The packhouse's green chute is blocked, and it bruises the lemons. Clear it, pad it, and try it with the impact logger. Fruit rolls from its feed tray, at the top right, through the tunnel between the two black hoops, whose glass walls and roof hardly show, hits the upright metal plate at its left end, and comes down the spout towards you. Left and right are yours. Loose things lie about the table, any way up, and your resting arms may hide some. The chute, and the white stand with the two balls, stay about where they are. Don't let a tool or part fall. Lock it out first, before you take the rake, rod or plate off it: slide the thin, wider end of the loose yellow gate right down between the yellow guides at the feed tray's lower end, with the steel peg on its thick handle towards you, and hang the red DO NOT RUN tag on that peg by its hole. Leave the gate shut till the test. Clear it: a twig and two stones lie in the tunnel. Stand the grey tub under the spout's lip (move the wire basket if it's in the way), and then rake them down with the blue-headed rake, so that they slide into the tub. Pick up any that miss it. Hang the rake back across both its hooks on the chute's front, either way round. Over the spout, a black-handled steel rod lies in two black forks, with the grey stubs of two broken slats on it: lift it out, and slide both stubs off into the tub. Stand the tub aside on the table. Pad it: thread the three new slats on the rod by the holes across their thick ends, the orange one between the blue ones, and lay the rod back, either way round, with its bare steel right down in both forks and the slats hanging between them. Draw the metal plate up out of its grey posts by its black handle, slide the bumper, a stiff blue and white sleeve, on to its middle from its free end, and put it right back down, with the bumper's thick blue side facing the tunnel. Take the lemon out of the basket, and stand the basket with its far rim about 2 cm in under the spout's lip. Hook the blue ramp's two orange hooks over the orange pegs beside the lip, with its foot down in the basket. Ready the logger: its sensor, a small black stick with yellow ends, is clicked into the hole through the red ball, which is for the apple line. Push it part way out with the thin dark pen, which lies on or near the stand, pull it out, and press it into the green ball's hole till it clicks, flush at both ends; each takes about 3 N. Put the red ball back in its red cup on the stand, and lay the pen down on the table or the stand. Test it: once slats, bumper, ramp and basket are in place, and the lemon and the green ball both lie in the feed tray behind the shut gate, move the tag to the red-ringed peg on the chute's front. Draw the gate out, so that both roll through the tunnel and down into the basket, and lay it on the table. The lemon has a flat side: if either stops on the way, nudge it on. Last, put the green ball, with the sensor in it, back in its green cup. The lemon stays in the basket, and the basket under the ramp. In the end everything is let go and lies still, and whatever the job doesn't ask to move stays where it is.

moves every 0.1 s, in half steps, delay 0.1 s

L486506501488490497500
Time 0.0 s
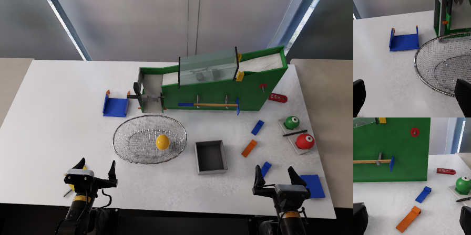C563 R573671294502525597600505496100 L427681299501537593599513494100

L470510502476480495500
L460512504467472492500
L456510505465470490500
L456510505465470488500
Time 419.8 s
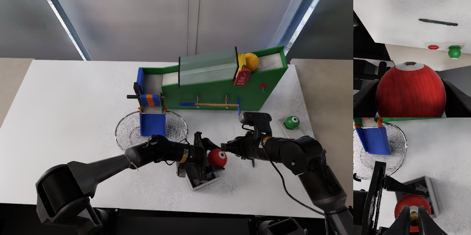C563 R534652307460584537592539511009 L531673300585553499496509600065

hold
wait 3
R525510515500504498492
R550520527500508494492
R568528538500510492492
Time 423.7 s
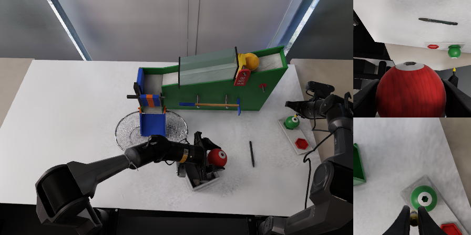C563 R615683353513589544594503466009 L531673300585553499496509600065

R522532507
R520530505
R518526505
R516524505498502498492
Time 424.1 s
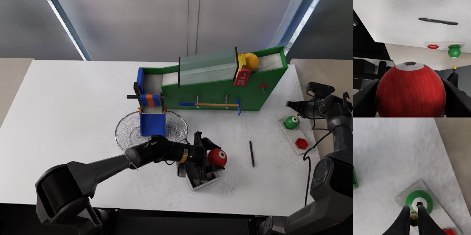C563 R618686354514589544593503464009 L531673300585553499496509600065

R514524505
R514524503498504498492
R512520501
R508516500
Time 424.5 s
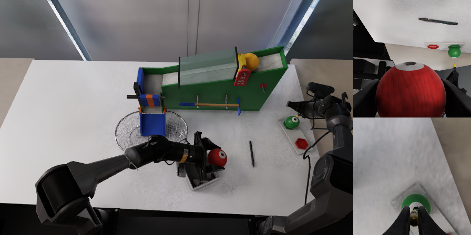C563 R620688355516588544593501464009 L531673300585553499496509600065

R506514498
R504512498
R504512498
R504512498
R504510498
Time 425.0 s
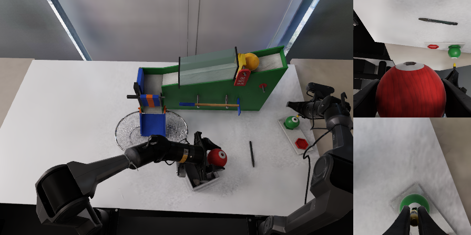C563 R620689355516589543593501463009 L531673300585553499496509600065

R502506498
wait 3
R500508500
R498514500
R496516500498498500492
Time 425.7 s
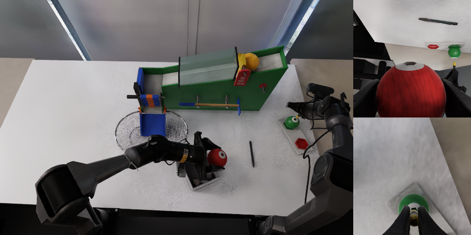C563 R621689355516589543593501463009 L531673300585553499496509600065

R496520498
R496524494
R496522494
R494516494
